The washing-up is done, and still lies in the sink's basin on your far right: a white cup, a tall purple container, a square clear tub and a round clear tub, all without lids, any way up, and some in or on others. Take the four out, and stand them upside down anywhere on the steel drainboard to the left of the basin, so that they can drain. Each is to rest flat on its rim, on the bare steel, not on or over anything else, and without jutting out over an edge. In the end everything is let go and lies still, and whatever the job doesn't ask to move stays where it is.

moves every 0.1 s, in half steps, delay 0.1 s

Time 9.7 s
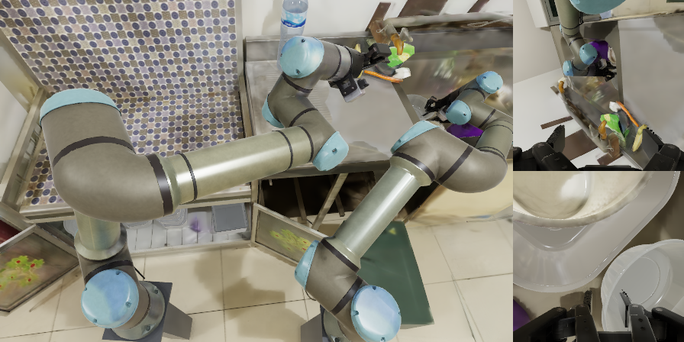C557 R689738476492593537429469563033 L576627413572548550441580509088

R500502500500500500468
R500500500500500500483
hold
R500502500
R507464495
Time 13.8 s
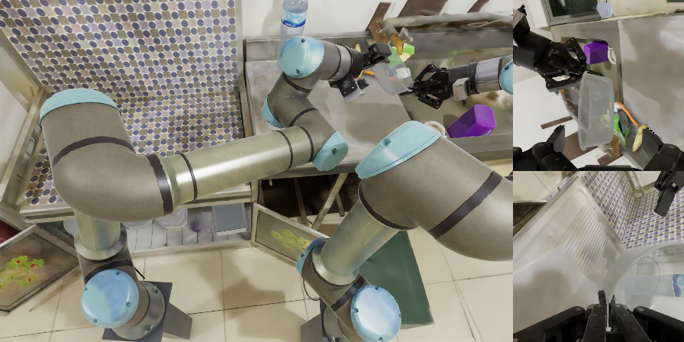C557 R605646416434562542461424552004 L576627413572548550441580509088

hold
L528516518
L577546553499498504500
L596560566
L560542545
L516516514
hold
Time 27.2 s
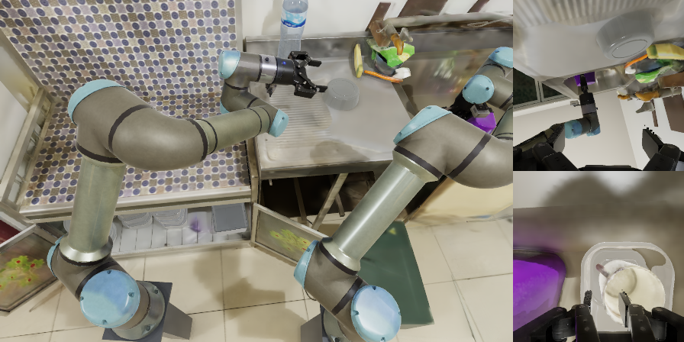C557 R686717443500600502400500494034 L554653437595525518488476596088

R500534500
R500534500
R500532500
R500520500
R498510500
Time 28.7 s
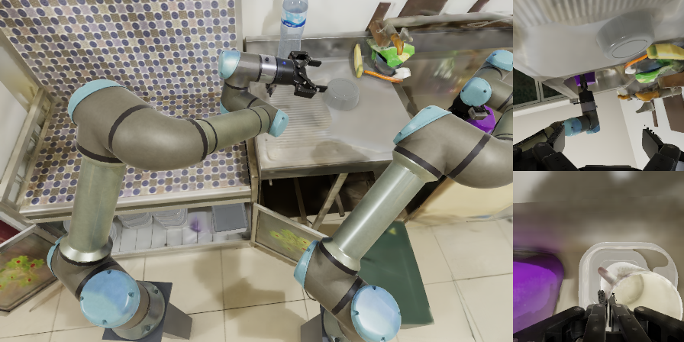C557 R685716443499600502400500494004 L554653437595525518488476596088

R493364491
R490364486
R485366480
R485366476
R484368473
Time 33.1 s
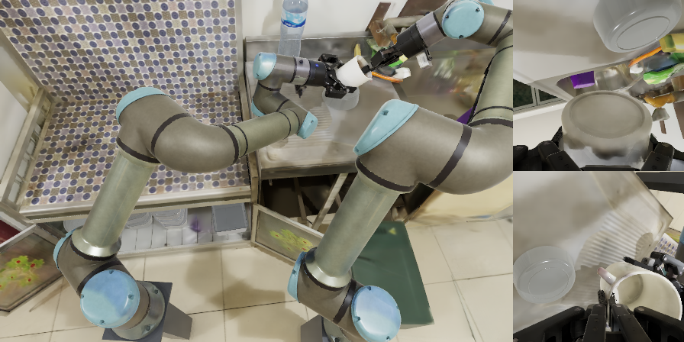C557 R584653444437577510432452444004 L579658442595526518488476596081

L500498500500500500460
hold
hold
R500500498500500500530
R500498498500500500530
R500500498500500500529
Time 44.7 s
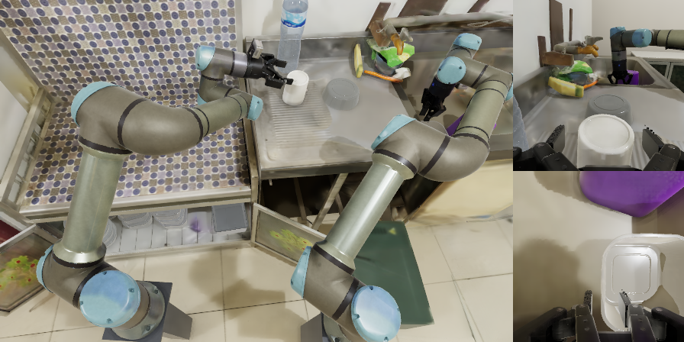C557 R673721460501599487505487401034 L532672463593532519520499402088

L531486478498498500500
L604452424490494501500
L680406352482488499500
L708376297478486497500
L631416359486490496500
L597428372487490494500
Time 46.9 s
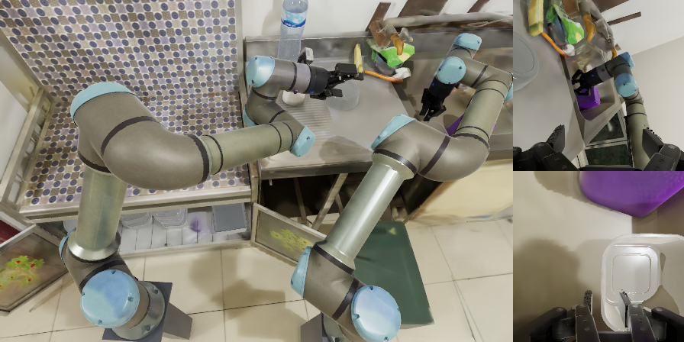C557 R673721460501599487505487401034 L572648422592532524538411476088

hold
hold
R501508496
R499518494504500501500
R501526492
R503528494
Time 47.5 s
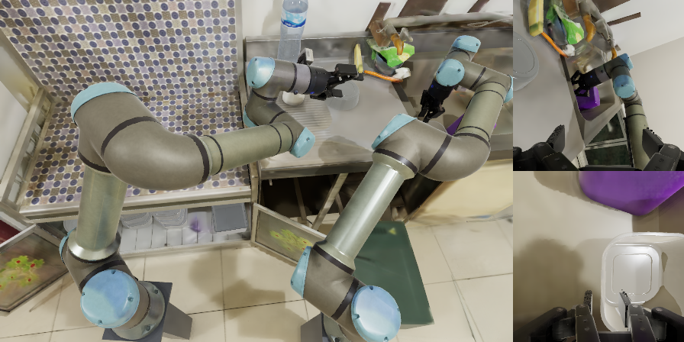C557 R672724460501599488505488401034 L572648421592532524538411476088

R503530496
R501534496
R501534494
R503532494
R503520496
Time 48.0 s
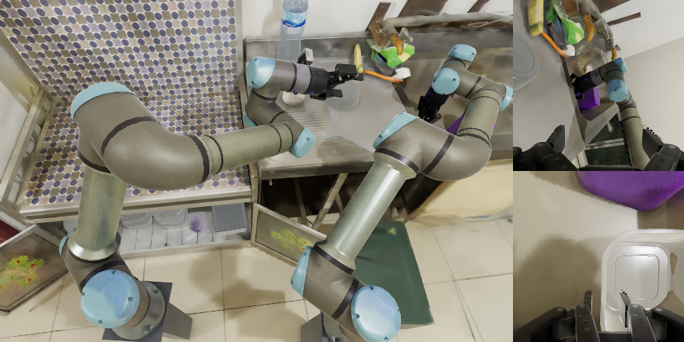C557 R672731459501599489505489401034 L572648421592532524538411476088

R502508498
R502504500498500500466
R502502500498500500466
R502502500500500500467
R498504500500500500483
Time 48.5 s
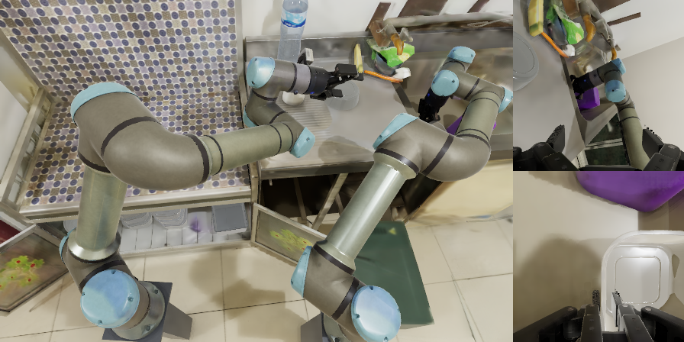C557 R673732458501599488505488401010 L572648421592532524538411476088

hold
hold
R502464500
R502424502
R507384509511500493497
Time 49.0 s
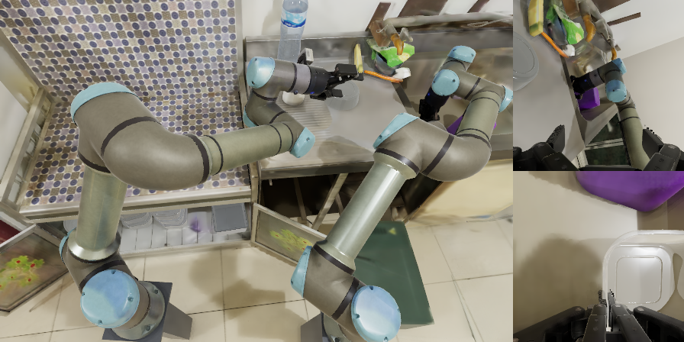C557 R673727458501599488505488401003 L572648421592532524538411476088

R510370514520500487497
R512364516529500484497
R514364514526500486497
R514364514528500486497
R512364514527500484497
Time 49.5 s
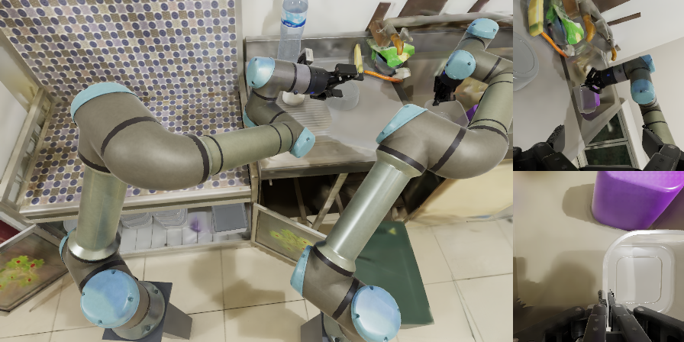C557 R675700462510599505505504400003 L572648421592532524538411476088

R512366514529500484497
R512364514527500484497
R509412507518500490497
R504460501506500497497
R502498498
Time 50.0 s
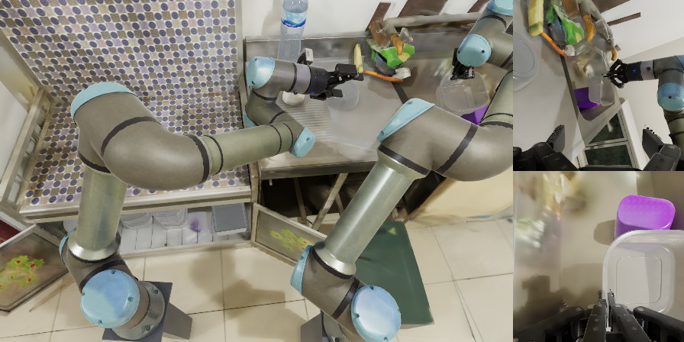C557 R677674464521595522506522403003 L572648421592532524538411476088

hold
hold
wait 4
R476494499499498504497
R412478492498490516497
R321450479496482532497
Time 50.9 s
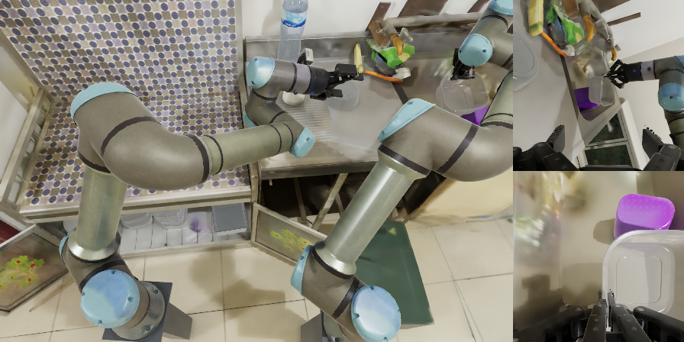C557 R673674464517596522507521402003 L572648421592532524538411476088

R243422460496476546497
R202404436492474555497
R303434452495484536497
R306432440495484536497
R300428427495486538497
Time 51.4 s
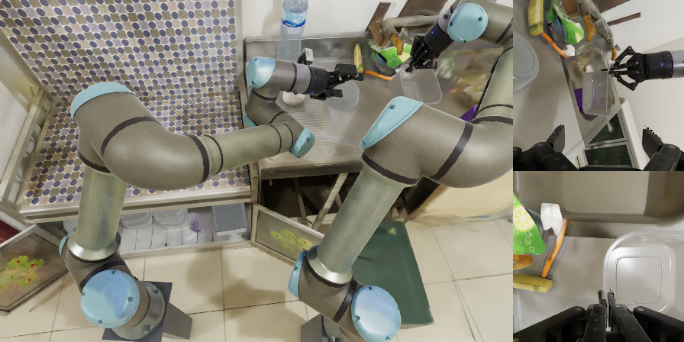C557 R624659454483597518515520403003 L572648421592532524538411476088

R266410409492484545497
R351438437494492529497
R431472470496496514497
R483492492
hold
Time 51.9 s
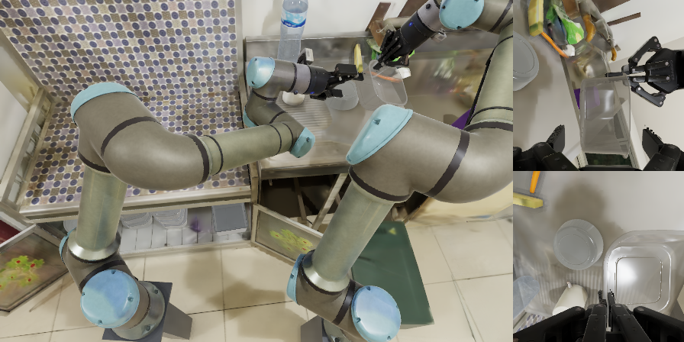C557 R591646441460591511518520404003 L572648421592532524538411476088

hold
hold
L529508510498504500500
L585524524494508497500
L607536527494510497500
L570528516496506497500
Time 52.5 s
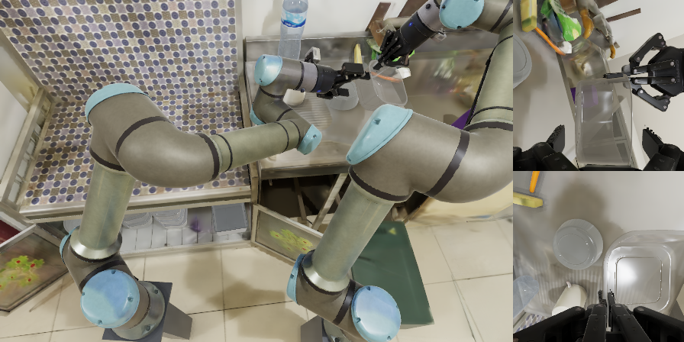C557 R591646441460591511518520404003 L584651425593531520535410476088

L520514505
L500504500
L500504500
L500504500
L500504502
L500504502
hold
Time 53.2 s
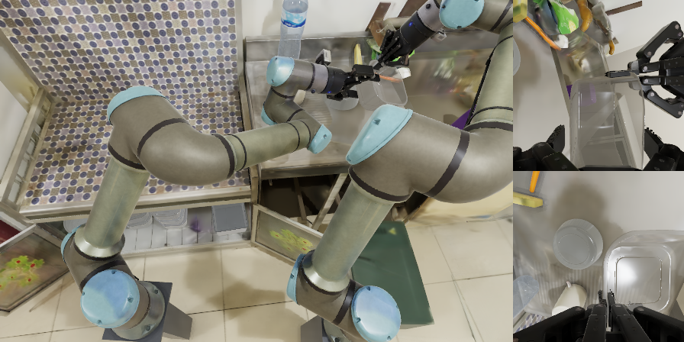C557 R591646441460591511518520404003 L587652425593531519535409476088

hold
hold
L500500500500500500460
L500498500500500500460
L500498500500500500460
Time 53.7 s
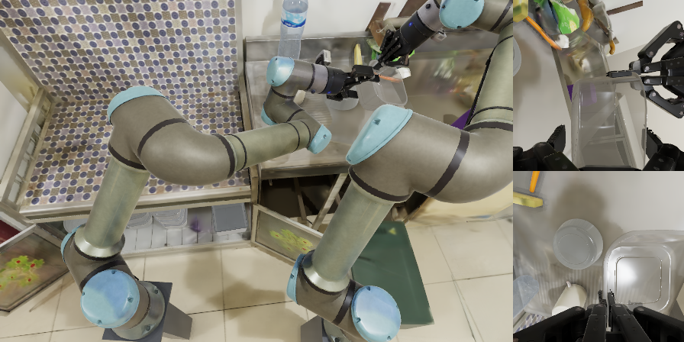C557 R591646441460591511518520404003 L586652425593531519535409476079

L500498500500500500460
L500498500500500500460
L500498500500500500460
R498500500500500500540 L500498500500500500460
R498500500500500500540
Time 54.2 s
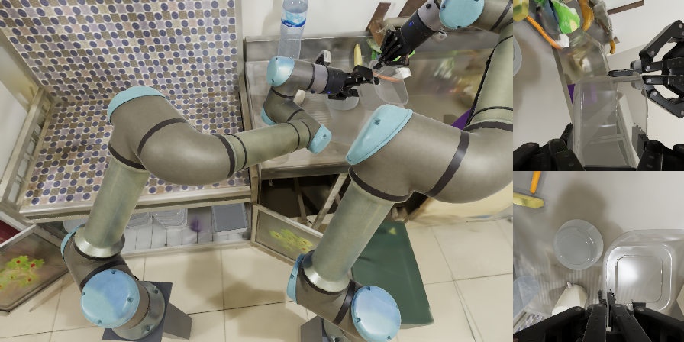C557 R591646441460591512518520404004 L587652425593531519535409477068

R498500500500500500540
R500500500500500500540
R519456495500500500540
R538414489500500500540
R555382485500500500533
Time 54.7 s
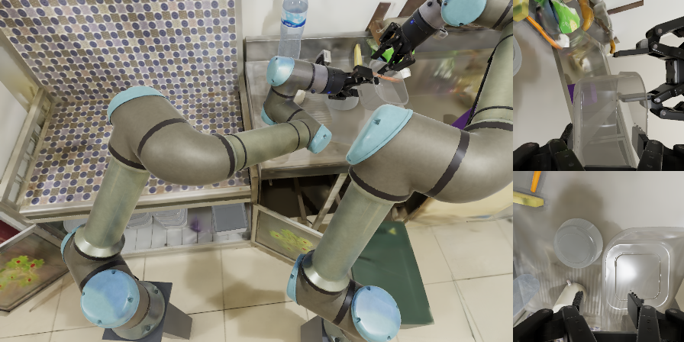C557 R593639440460591512518520404067 L587652425593531519535409477068

R555386485500500500520
R536430491500500500508
R516474498
R502504500
hold
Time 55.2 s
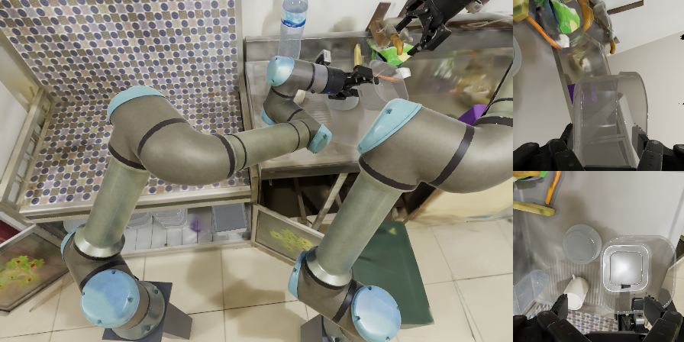C557 R600624438460591511518520404087 L587652425593531519535409477068

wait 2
R502502502498516500500 L500500500539512508490
R502502502496530501500 L500500500579526515490
R502500500496540501500 L500500500608536521490
R500496500496540501500 L502502498606536523490
R500496500496540501500 L502502498606534523490
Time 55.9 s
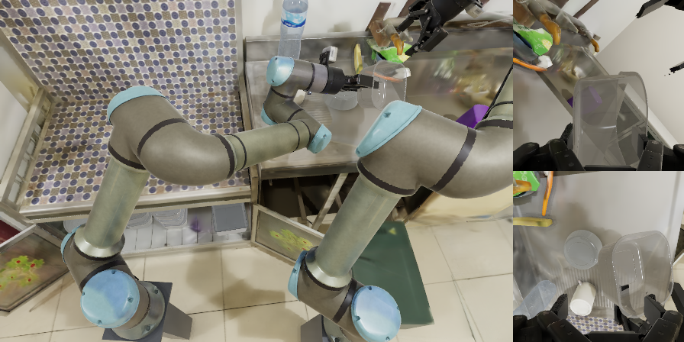C557 R600625438462591516501518402087 L586652425593531519535435432068

R500496500496540501500 L502502498606534521490
R500498500496540501500 L500500498608536521490
R500498500496540501500 L500502498608536523490
R500498500496540501500 L500506500606536523490
R498498500496540501500 L500504500606536523490
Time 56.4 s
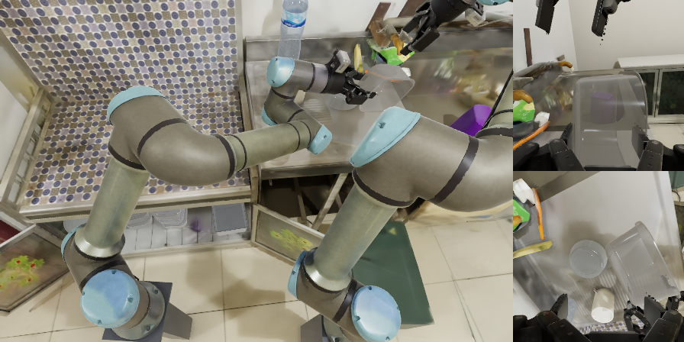C557 R601625438468592525466514407087 L587652425593531520512525404068

R498498500496540501500 L500502498606536521490
R498498500496540501500 L500506500606534523490
R500498500496540501500 L500506500606534521490
R500498500496540501500 L500508500606536523490
R498498500496526501500 L502504498567524513490
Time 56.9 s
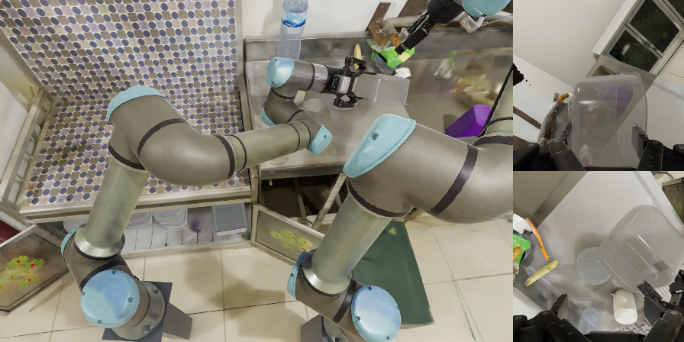C557 R601625438475592530440510420087 L586651425593531520483585450068

R498498500498510502500 L500506500527510508490
L500506500
L500506500
hold
hold
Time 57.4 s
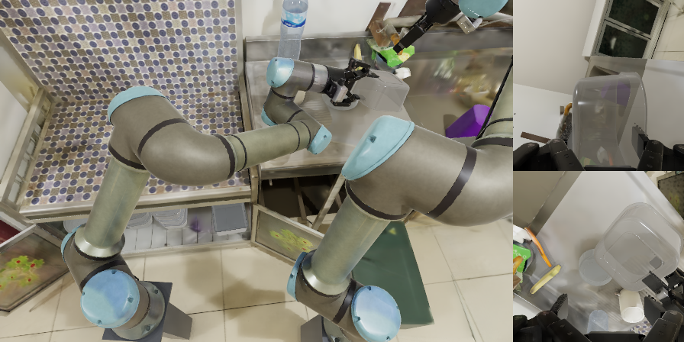C557 R600624438477592530434508425087 L586652425593531519475592470068

hold
R519508509500504500500
R569532530498518500500
R644568557494538501500
R716606573490556501500
R773642573488568502500
R686600542492546501500
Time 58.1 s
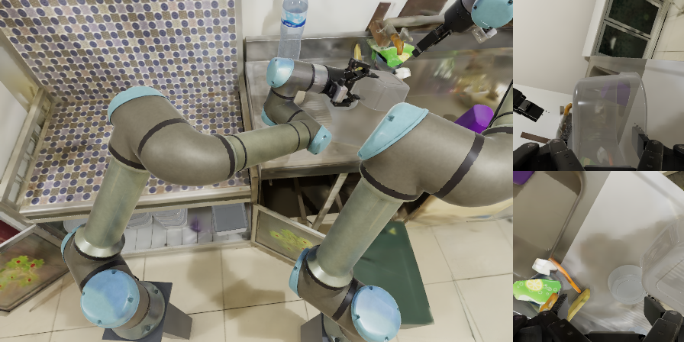C557 R636642450486594531414505449087 L587652425593531519475592470068

R704618529494550503500
R742648516494560501500
R713630510494552501500
R697634491494550501500
R706646474494554501500
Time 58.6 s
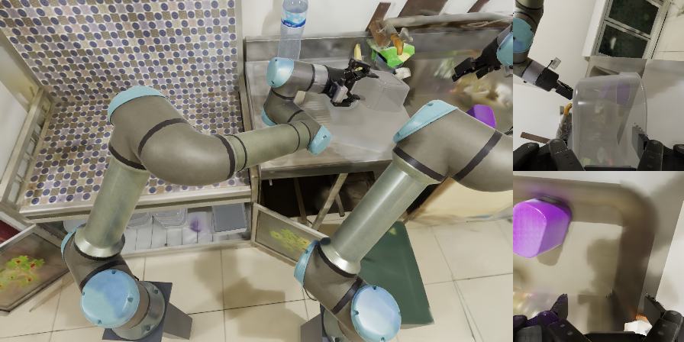C557 R678668454496595530402502483087 L587652425593531519475592470068

R679628475496546501500
R642610467496538501500
R620596466498534502500
R620598464498534502500
R551544483500514500500
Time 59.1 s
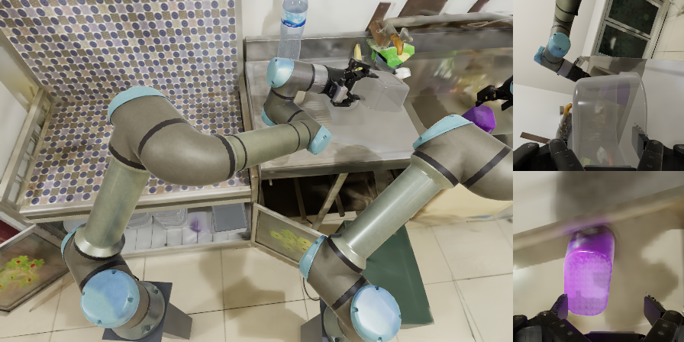C557 R716696447505596527402500518087 L587652425593531519475592470068

R513510496
hold
hold
hold
hold
hold
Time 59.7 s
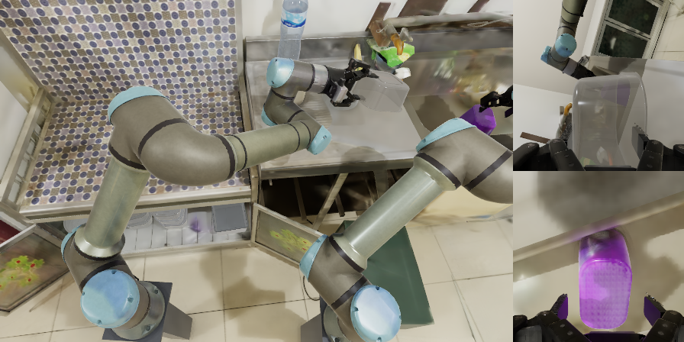C557 R720699446506596527402501521087 L587652425593531519475592470068

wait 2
L486516500504500503490
L451556501510502512490
L406600497521504523490
L372622492526508530490
L371616482526510530490
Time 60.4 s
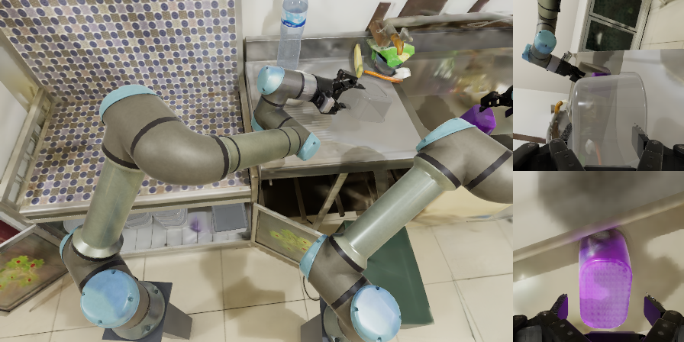C557 R720699446506596527402501521087 L576665424590539520466591478068

L405580485517508521490
L455532492509504509490
L488504500
L500494502
L500494502
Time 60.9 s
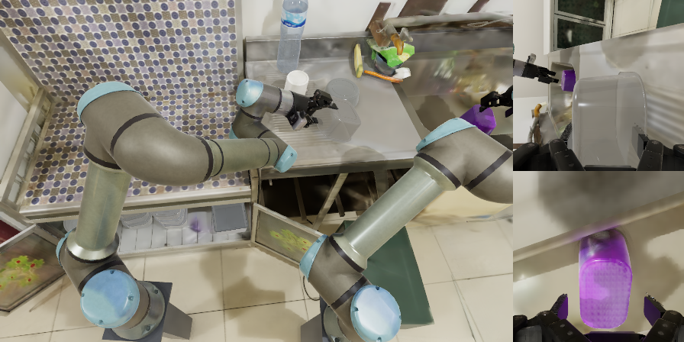C557 R720699446506596527402501521087 L561679422586547520454588489068

L500494502
L500494502
L498496502
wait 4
L500512500
L500524500
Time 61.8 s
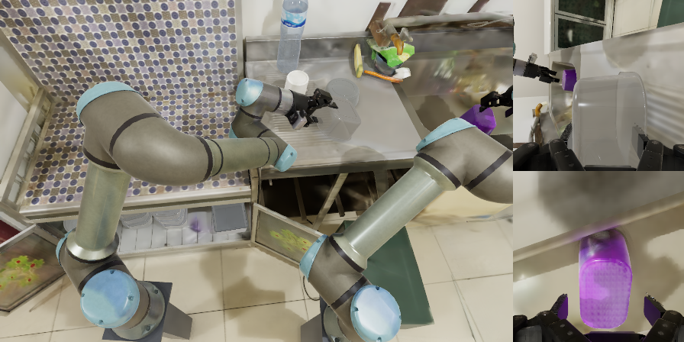C557 R720699446506596527402501521087 L561678422586547521454588489068

L496534497500500500520
L490536497500500500520
L486534496500500500520
L486534498498500502514
L486534496
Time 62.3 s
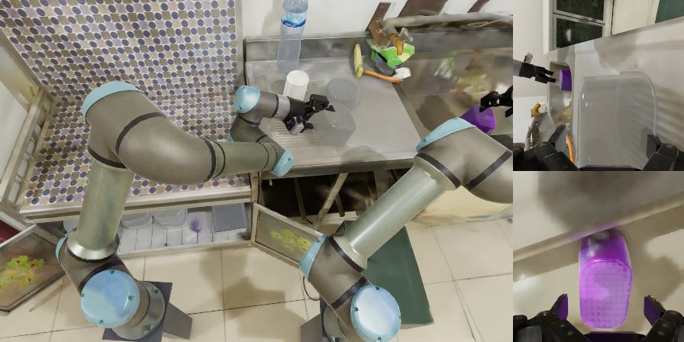C557 R720699446506596527402501521087 L559685422586547521455588489087

L488528496
L482516496
L475506494
L469500494
L471498492
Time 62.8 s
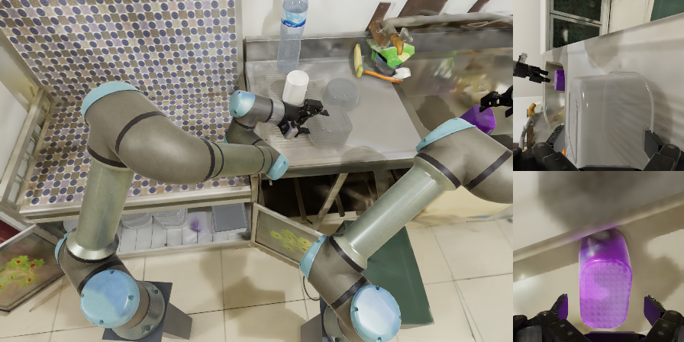C557 R720699446506596527402501521087 L555688421586547520454588488088

L459460490
L443420486
L443384486
L455382488
L477424495
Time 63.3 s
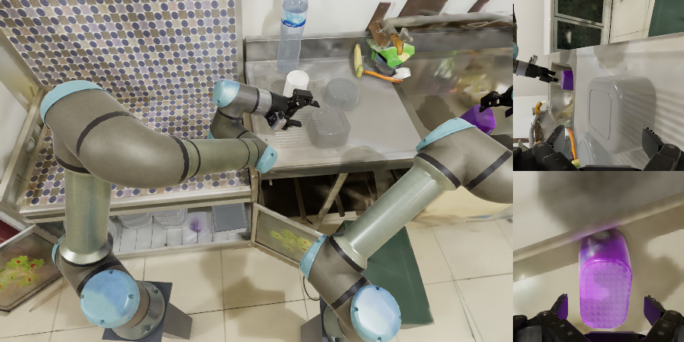C557 R720699446506596527402501521087 L544674418586547520454588488088

L490468499
hold
hold
hold
hold
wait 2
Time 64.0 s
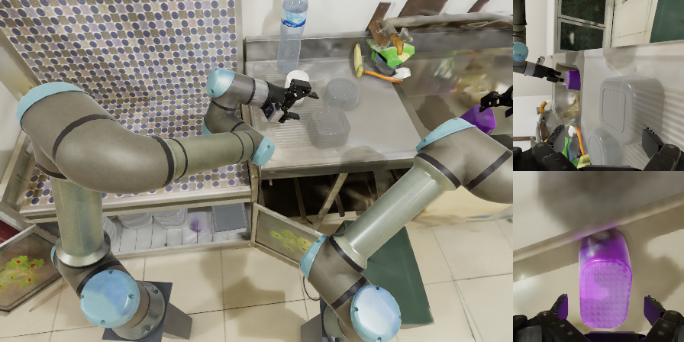C557 R720699446506596526402501521087 L542667418586547520454588488088

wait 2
R499512504498500500500
R499522508496502501500
R498534512
R497524508
R499526506
R499530508
R501538510
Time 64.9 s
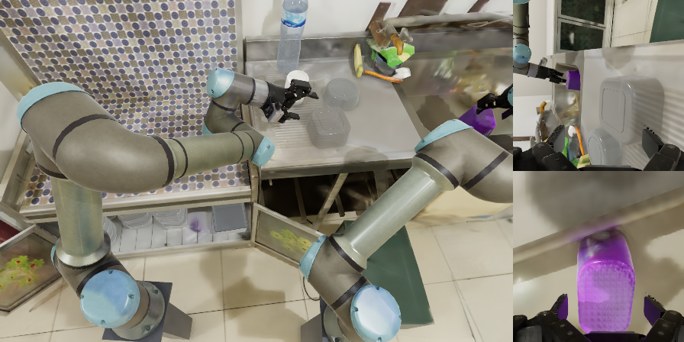C557 R720704447506597525402501522087 L542667418586547520454588488088

R499538510
R499538510
R499538510
R499538510
R499526506
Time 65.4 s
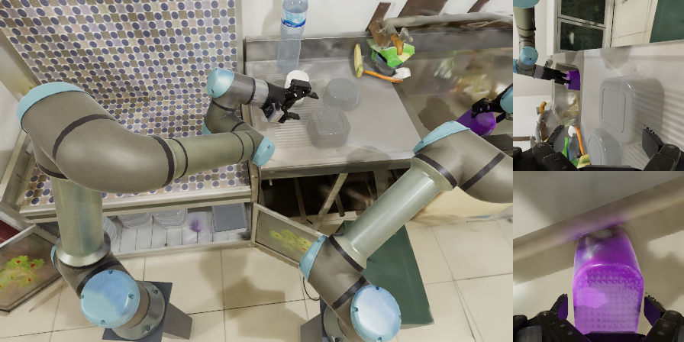C557 R721711449506597525402501522087 L542667418586547520454588488088

R497516504
R498506502
R498508502
R498508502
R497506504498500500460
R498504502498500500460
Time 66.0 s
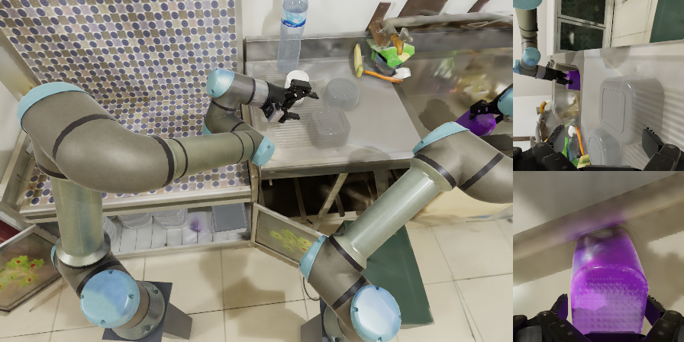C557 R721713449506597525402501522086 L542667418586547520454588488088

R498502502500500500460
R500502500500500500460
R493464505500500502460
R487426508498500502460
R473390522505500497490
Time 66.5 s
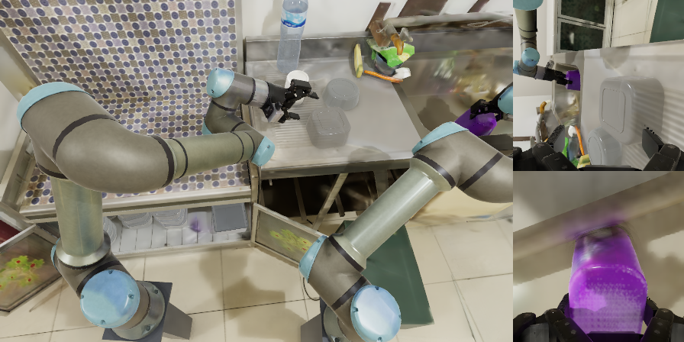C557 R720708450505597524402500522078 L542667418586547520454588488088

R463382531509500491490
R458372537514500488490
R458372537512500490490
R457374534512500490490
R457372534512500490490
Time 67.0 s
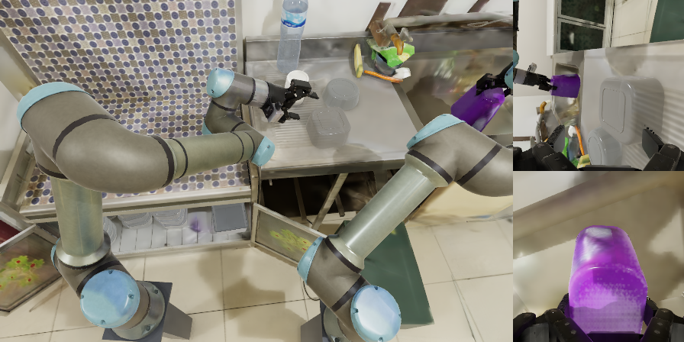C557 R712684457512594531403505522078 L542667418586547520454588488088

R459372535512500488490
R459372535512500488490
R473416520509500493490
R487460508
R500494500
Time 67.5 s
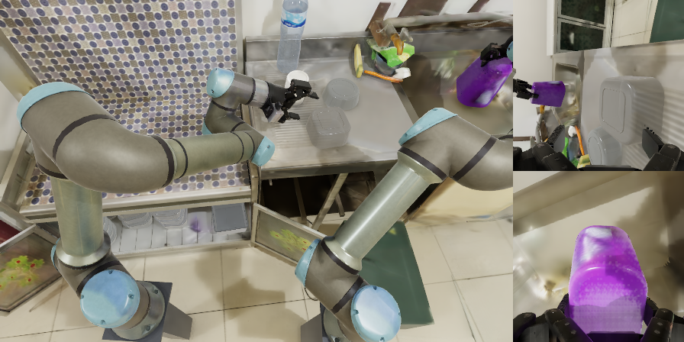C557 R703660464518590539403510523078 L542667418586547520454588488088

R502494498
R502494498
R502494498
R500496498
hold
hold
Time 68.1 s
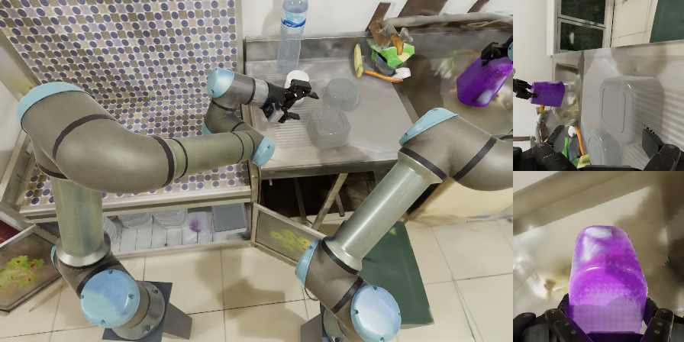C557 R703659464518590539403510523078 L542667418586547520454588488088

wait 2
R492500501498498500490
R470498500496492499490
R432496496494484501490
R394492489494478503490
R365492481491472505490
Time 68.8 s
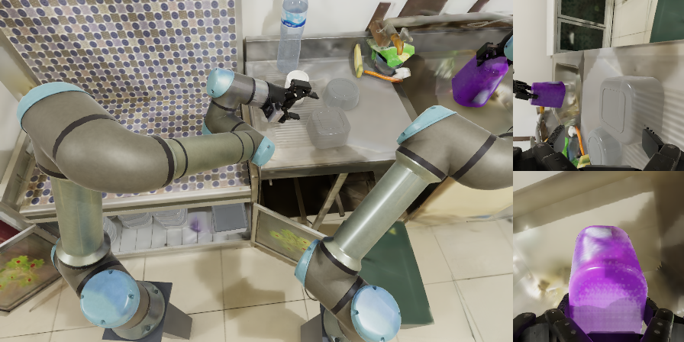C557 R694659462515592537402510515078 L542667418586547520454588488088

R341494469489468505490
R323500455487464504490
R311506439489462505490
R306512426489460505490
R309520419491462505490
